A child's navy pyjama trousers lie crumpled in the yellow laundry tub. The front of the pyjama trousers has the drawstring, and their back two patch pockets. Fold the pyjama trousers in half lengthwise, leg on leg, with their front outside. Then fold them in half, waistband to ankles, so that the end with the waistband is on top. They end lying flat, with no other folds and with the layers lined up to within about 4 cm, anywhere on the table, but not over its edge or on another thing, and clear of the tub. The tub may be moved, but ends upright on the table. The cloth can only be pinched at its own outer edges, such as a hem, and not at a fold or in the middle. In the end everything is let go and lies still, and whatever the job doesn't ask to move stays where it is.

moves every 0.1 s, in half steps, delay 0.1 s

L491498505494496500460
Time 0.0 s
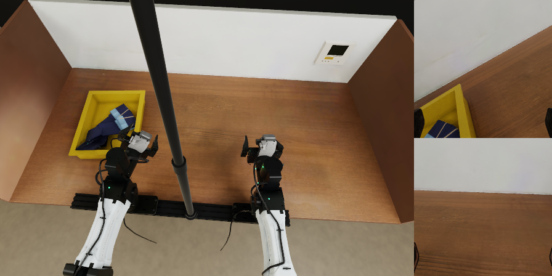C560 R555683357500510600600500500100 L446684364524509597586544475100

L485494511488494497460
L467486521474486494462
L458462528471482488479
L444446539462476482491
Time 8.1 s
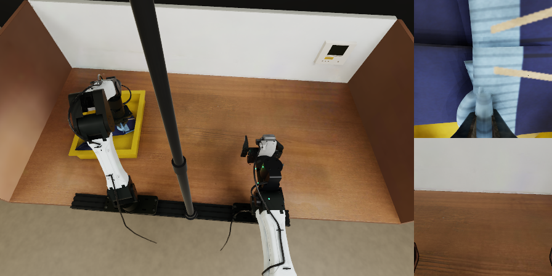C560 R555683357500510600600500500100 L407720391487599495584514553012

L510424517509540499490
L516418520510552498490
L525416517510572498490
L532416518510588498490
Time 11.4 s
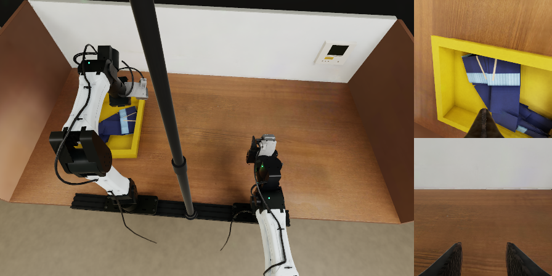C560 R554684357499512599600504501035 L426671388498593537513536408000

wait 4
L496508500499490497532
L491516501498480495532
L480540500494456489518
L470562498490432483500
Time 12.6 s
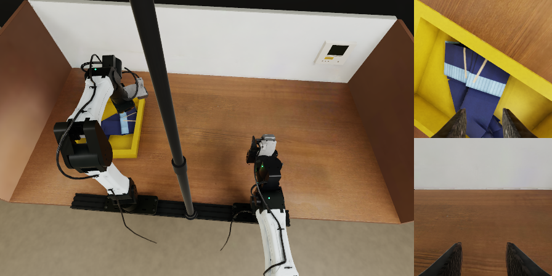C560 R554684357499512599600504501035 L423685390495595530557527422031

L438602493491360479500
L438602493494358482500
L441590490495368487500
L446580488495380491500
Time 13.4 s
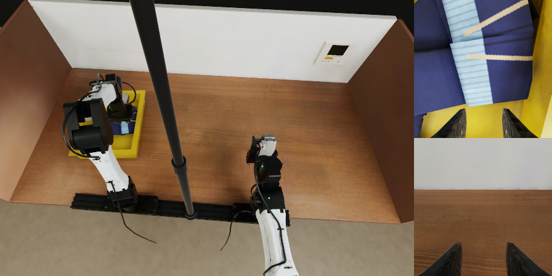C560 R554684357499512599600504501035 L412712390489599513599509514031

L480504491500482504500
L482504492500488506500
L482502492498490506500
L482502492498492506500
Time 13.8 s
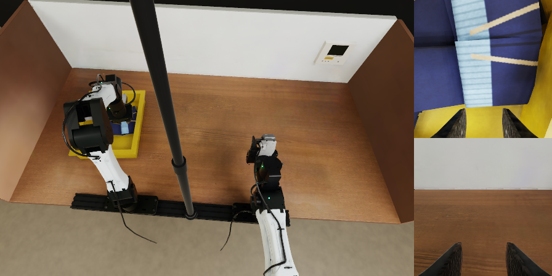C560 R554684357499512599600504501035 L412713390488599513597509521031

L483500493498494506500
L490502493
L495502496
L497502497
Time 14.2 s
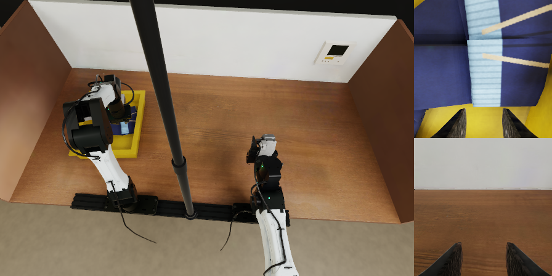C560 R554684357499512599600504501035 L410713390485598512596511524031

hold
hold
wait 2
L497518497503500499500
L493532497505500498500
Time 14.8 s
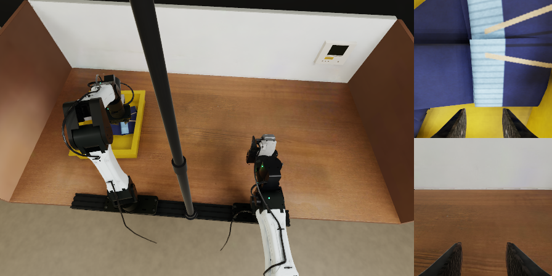C560 R554684357499512599600504501035 L410713390485598512596512524031

L489546500508500497500
L490550504509500495500
L497542503504502495500
L501530503502504496500
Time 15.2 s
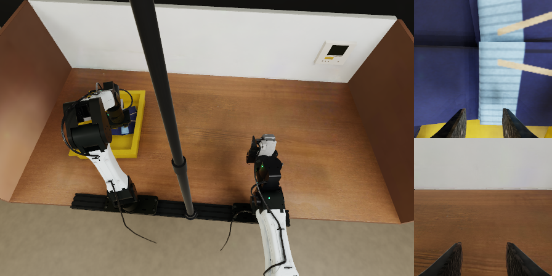C560 R554684357499512599600504501035 L406722388484598514595511527031

L505512509503506497500
L504502510503506497500
L505500509503504497500
L505500509503504497500
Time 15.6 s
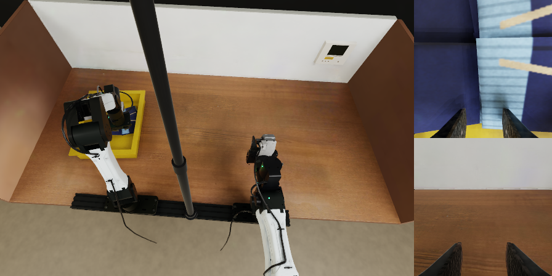C560 R554684357499512599600504501035 L406724388485598514596511527031

L505500509503504497500
L505500509503504497500
L504500506
L502500505
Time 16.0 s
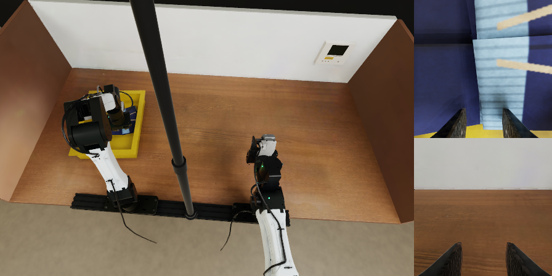C560 R554684357499512599600504501035 L407724389485598515596510526031

hold
hold
hold
hold
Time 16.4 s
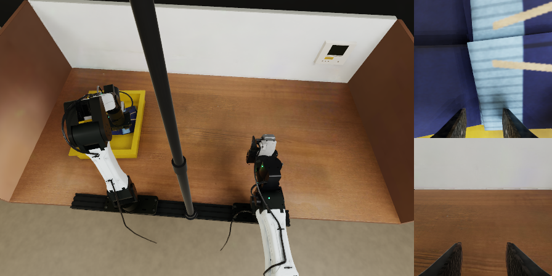C560 R554684357499512599600504501035 L407724389486598515596510525031

hold
L501500503503488497500
L505500504504476495500
L504500502504478495468
L502500501503484497468
L502500501503490499490
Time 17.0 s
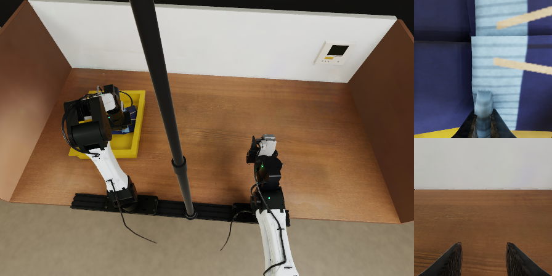C560 R554684357499512599600504501035 L407724390487598516594507532011

L501500498500492500489
L502500496500494500489
hold
hold
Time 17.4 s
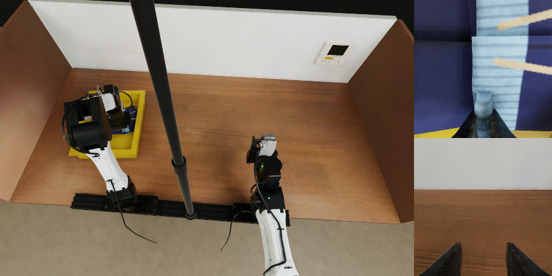C560 R554684357499512599600504501035 L407724390487598516594507534011

hold
hold
hold
hold
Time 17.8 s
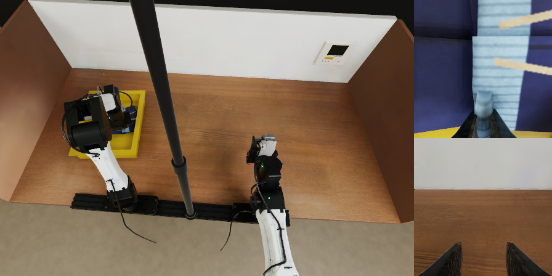C560 R554684357499512599600504501035 L407724390487598516593507535011

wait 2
L500490500498500506490
L502484501496498509490
L504468502493496521490
L503450508494494530490
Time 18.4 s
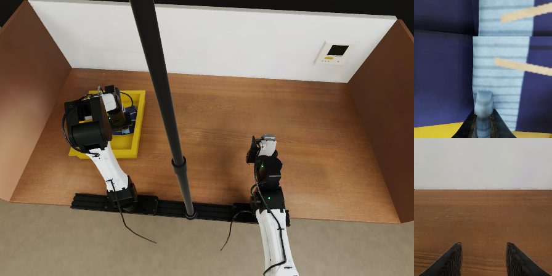C560 R554684357499512599600504501035 L408725387484598511593511536011

L505422519493496543490
L504404528492498549490
L499390532488502554490
L489388532485504557490
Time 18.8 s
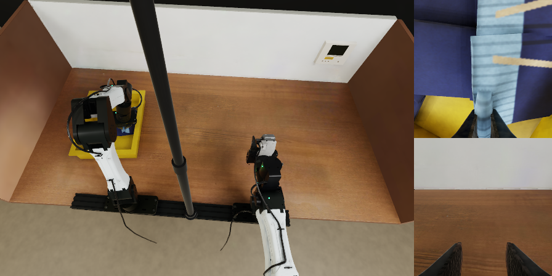C560 R554684357499512599600504501035 L411715386467595500590531532011

L480400531484506554490
L479412528485508550490
L480430526492506540490
L482444527498506532490
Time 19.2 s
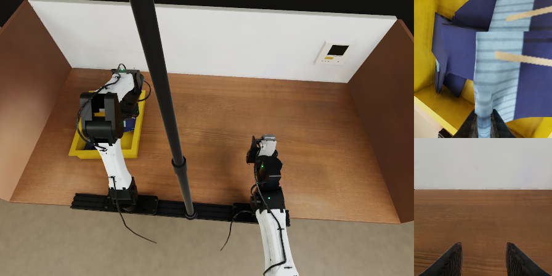C560 R554684357499512599600504501035 L411700387445583488580556520011

L485462524501504522490
L489474521505502515490
L492482518504502510490
L495484517503502508490
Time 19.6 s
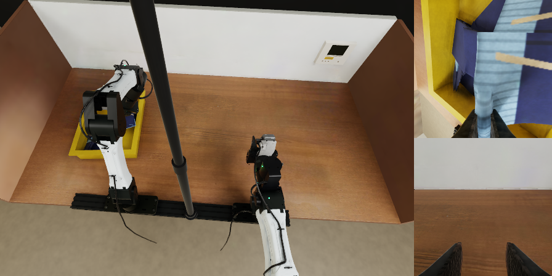C560 R554684357499512599600504501035 L409698388440579488577561519011

L495486517503502508490
L495486517503502508490
L497488512504502506490
L497492507
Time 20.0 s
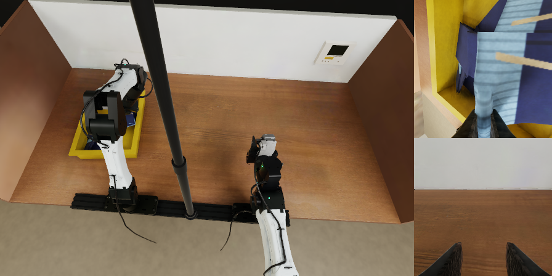C560 R554684357499512599600504501035 L409697389438578489576562519011

L498496504
hold
hold
hold
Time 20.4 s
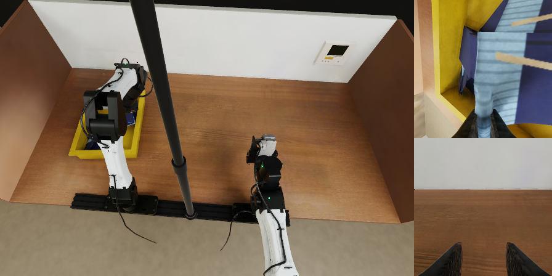C560 R554684357499512599600504501035 L409696390437577490575563519011

hold
L502496501499502502490
L502490501498504504490
L499476502496512509490
L498466504495518513490
L496446505491526520490
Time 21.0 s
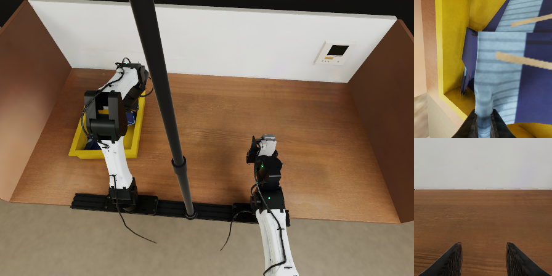C560 R554684357499512599600504501035 L409695390435575491574565516011

L496426505492534525490
L493410506492540529490
L491394505493544532490
L494380504493550536490
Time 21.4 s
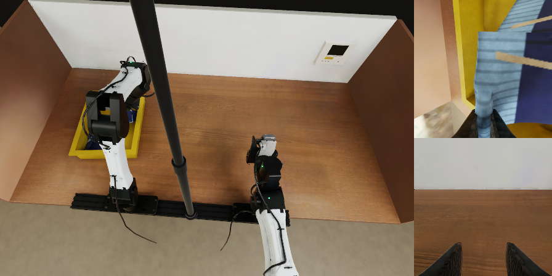C560 R554684357499512599600504501035 L409687391426567498567574501011

L497376501490554539490
L505378493488556543490
L510380487484556543490
L518380484484558543490
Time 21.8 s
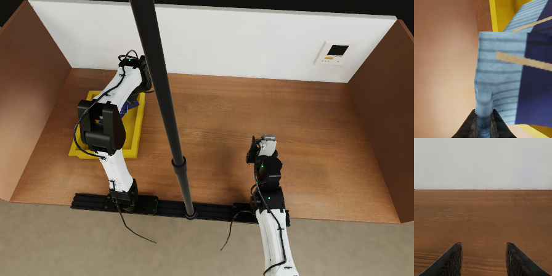C560 R554684357499512599600504501035 L411669394418553522552585488011

L523380482484558543490
R497494501500500504500 L530380476483558545490
R496486500500500511500 L535384474481558544490
R490470502500500526500 L535396474479556545490
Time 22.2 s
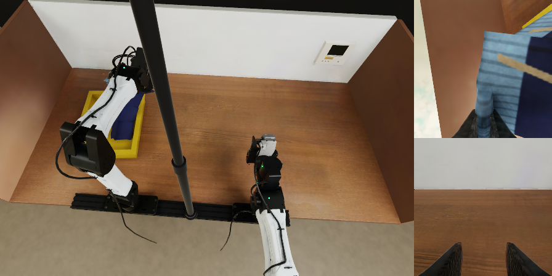C560 R554684357499512599600504501035 L416648396421536550531593482011

R484452502501500539500 L535408478479554543490
R477420503502500557500 L541414480479556543490
R474396504505502571500 L551418487480560542490
R472384505502502588500 L566422489484564539490
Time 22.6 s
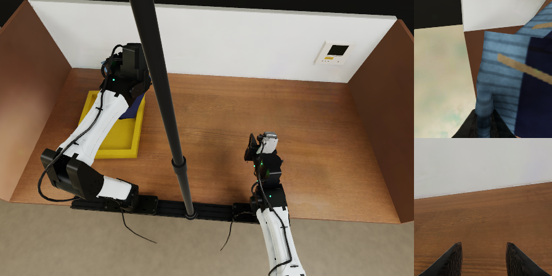C560 R551679358494513599597523503035 L422628393431521570509597479011

R471382507498504597500 L576424491489566537490
R469382506496504602500 L588426492494566530490
R468380508495504604500 L595420490500566526490
R468376508493504610500 L604416485505566519490
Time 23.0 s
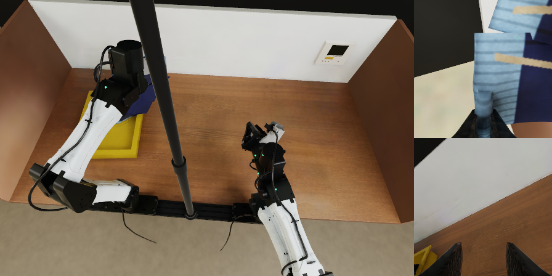C560 R544662359487511599578563503035 L433616392451515586487596475011

R468372508491502613500 L608418481509564515490
R468374508488502615500 L610422475511564511490
R466378508487500612500 L611426473511564509490
R469386506486500605500 L609428472511562509490
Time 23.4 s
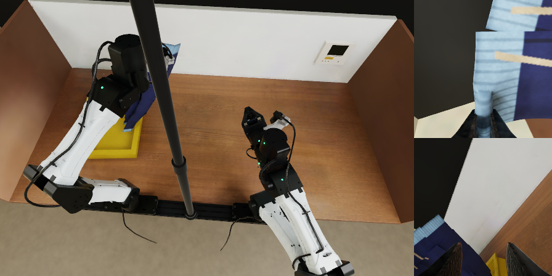C560 R537641360480508598528596498035 L452604390482510598474595486011

R471392507484500600500 L611430473509562508490
R478408506486500585500 L602444480507556509490
R481420505489500573500 L594454483507550509490
R488442503490500554500 L581462484508544508490
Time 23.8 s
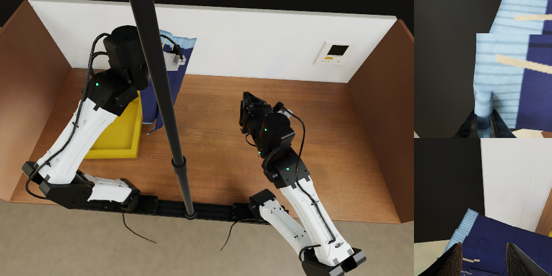C560 R533628361476506597489599491035 L465595388504506600469595496011

R490452502494500541500 L571464482508540508490
R495466502498502525500 L551470482507532505490
R497474501500502515500 L539474484505526504490
R501480503501502509500 L525480487506518502490
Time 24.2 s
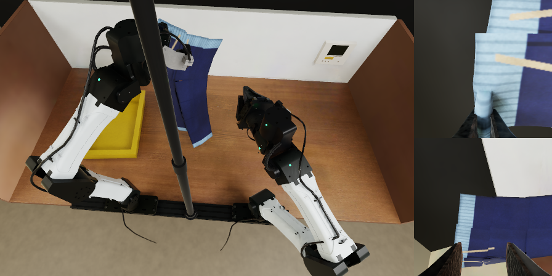C560 R531624361474505597471595487035 L474591387519505598467594502011

R501480503 L518484488506514502490
R501480503 L511488489504512502490
R501480503 L509488489504510500490
R502484501 L509488489504510500490
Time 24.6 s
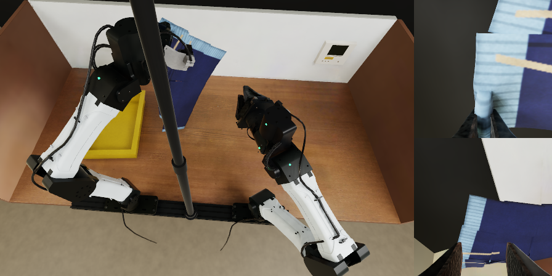C560 R531623361475505597468594487035 L476591387522505597466594503011

R502490501 L508488491504510500490
R500494500 L507488490504508500490
L501488492504506500490
L499490493
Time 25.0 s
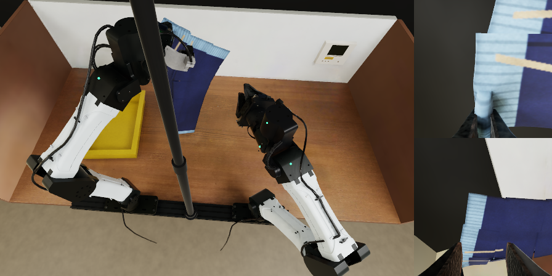C560 R531621361475504597468594488035 L477590387525505597465594505011

L496492494
L493494495
L494498498
hold
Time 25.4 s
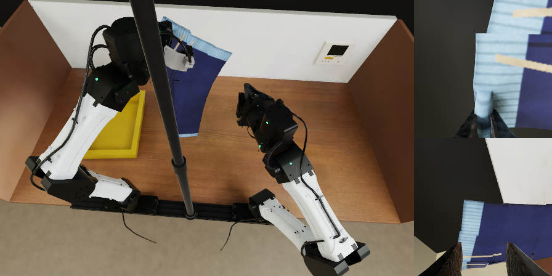C560 R531621361475504597468594488035 L477589386527503596466594507011

L498504504
L500504504
L501504503
L501504503
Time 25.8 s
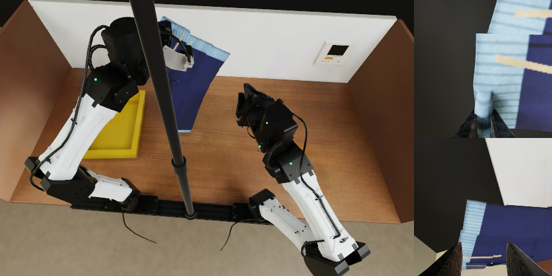C560 R531621361475504597468594488035 L477588386527503596466594507011

L501504503
L501504503
L501504503
L500504504
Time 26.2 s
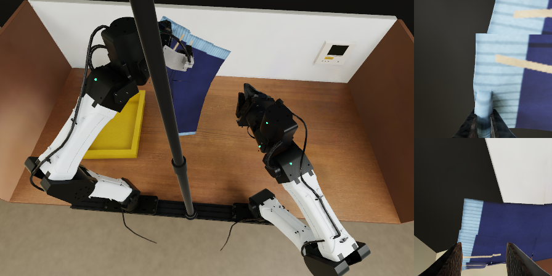C560 R531621361475504597468594488035 L477588386527503596466594507011

L501504503
L501504503
L501504503
L501504503
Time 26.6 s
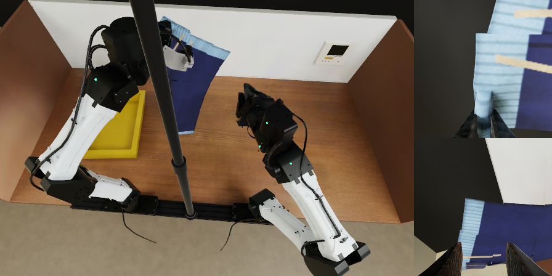C560 R531621361475504597468594488035 L477588386527503596466594507011

L501504503
L501504503
L501504503
L502504501
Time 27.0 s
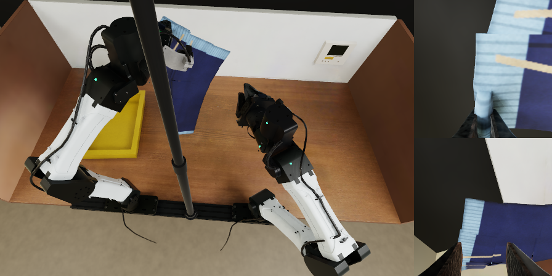C560 R531621361475504597468594488035 L477588386527503596466594507011

L502504501
hold
hold
hold
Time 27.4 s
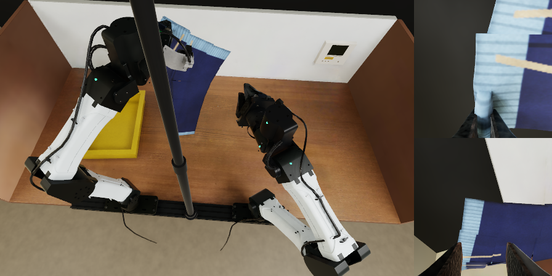C560 R531621361475504597468594488035 L477589386527503596466594507011

hold
hold
hold
hold
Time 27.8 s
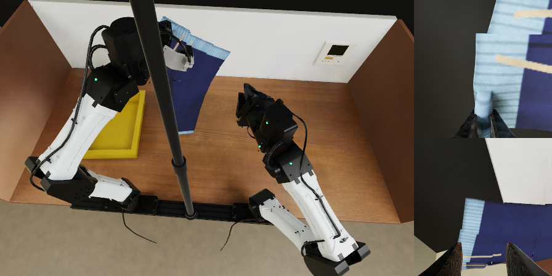C560 R531621361475504597468594488035 L477589386527503596466594507011

hold
hold
hold
hold
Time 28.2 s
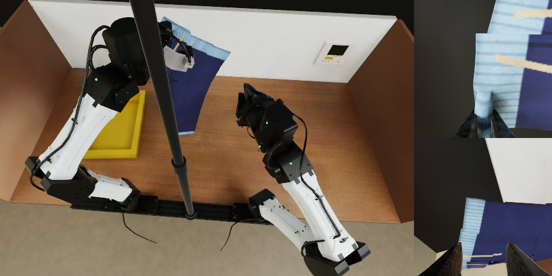C560 R531621361475504597468594488035 L477589386527503596466594507011

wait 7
R492496514
R483490525501502503500
R460474559501504509500
R443462584503508514500
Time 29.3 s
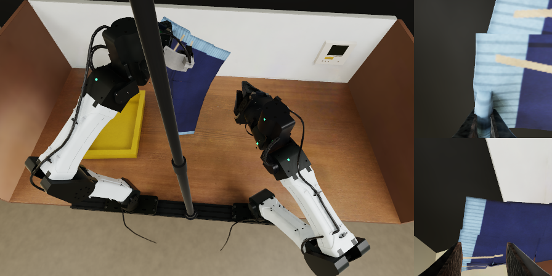C560 R529620364475504597467594488035 L477589386527503596466594507011

R441460599502510516500
R451472596498510514500
R469480583500508511500
R482476568504506510500
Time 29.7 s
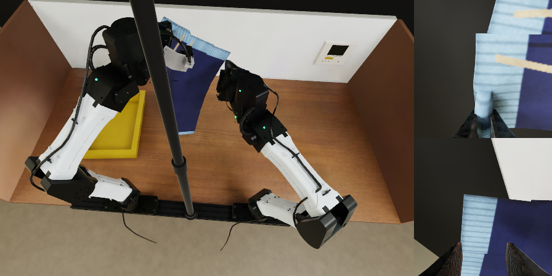C560 R517616381477504597463592488035 L477589386527503596466594507011

R493480552503504508500
R499488543502504505500
R504490528
R504490517
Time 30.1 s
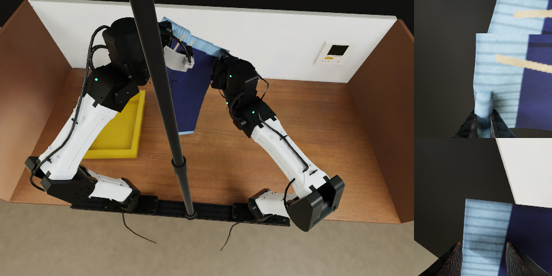C560 R514615390480503598461591489035 L477589386527503596466594507011

R505490509
R504490506502500505500
R505490504
R507492505
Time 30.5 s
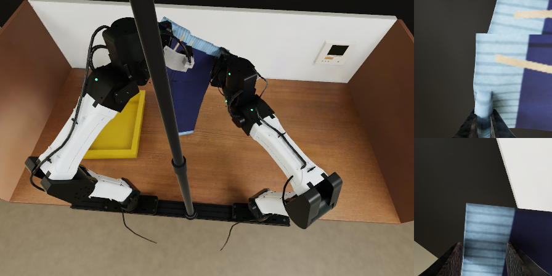C560 R514615391480503598461591489035 L477589386527503596466594507011

R506492502
R505494504
R503494503
R502496501
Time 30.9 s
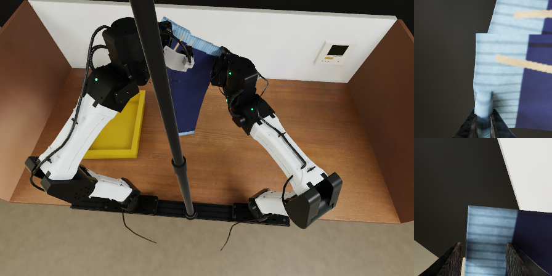C560 R515614392480502598459591490035 L477589386527503596466594507011

hold
hold
hold
hold
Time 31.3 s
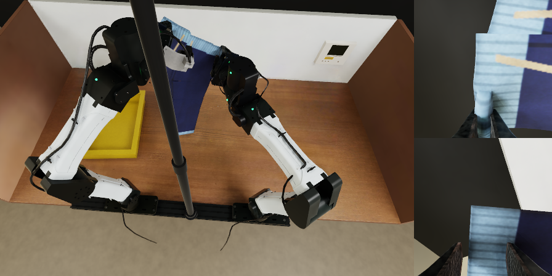C560 R515614392480502598459591490035 L477589386527503596466594507011

hold
hold
hold
hold
hold
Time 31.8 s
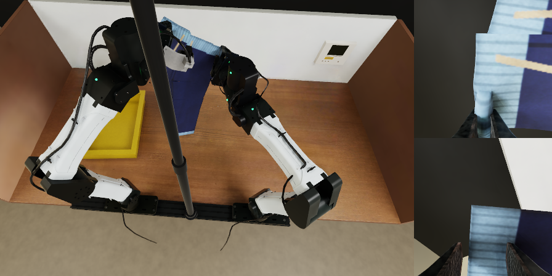C560 R515614392480502598459591490035 L477589386527503596466594507011

hold
R502500501500500500465
R502500501500500500465
R500500500500500500489
R498500499500498500489
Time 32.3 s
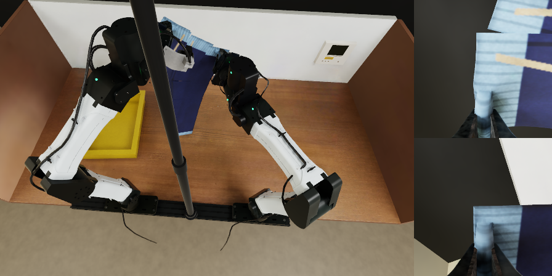C560 R515614392480502598459591490011 L477589386527503596466594507011

R498500499500498500489
hold
hold
hold
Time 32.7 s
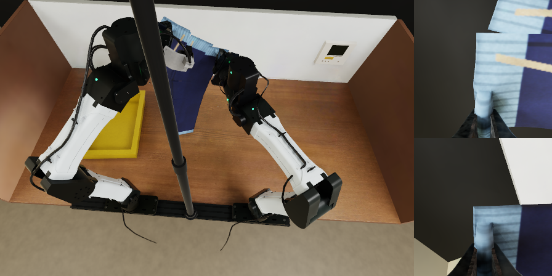C560 R515614392479502598459591490012 L477589386527503596466594507011

hold
hold
hold
hold
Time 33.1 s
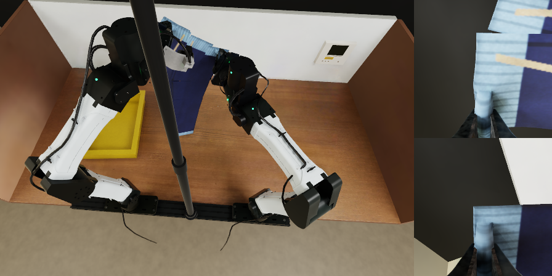C560 R515614392479502598459591490012 L477589386527503596466594507011

hold
hold
hold
hold
hold
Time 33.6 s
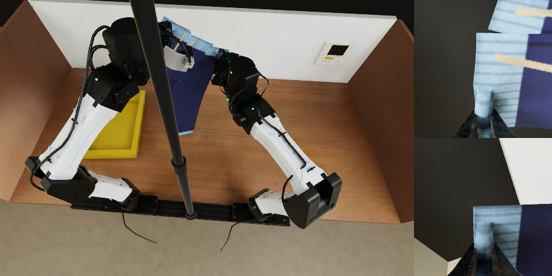C560 R515614392479502598459591490012 L477589386527503596466594507011

hold
hold
hold
hold
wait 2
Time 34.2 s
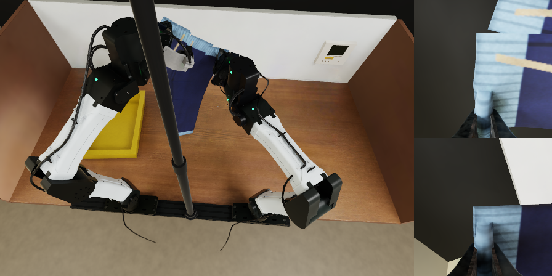C560 R515614392479502598459591490012 L477589386527503596466594507011

hold
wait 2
R503496499502502496490 L500502500500500496490
R504492500501502492490 L500504500502500490490
R509480499503502482490 L499508497503500482490
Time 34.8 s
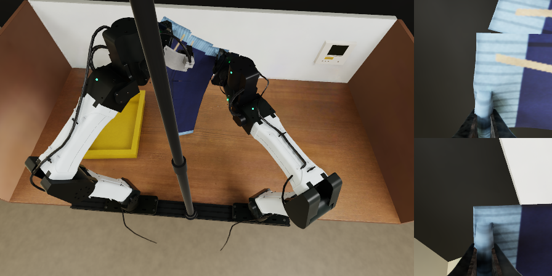C560 R515614392479502598459591490012 L478589386527502596468594507011

R513470499505502474490 L497510492504500476490
R518450499509502463490 L494512489505500463490
R520444500511500455490 L495514487507500453490
R519440501511500448490 L497522486506500446490
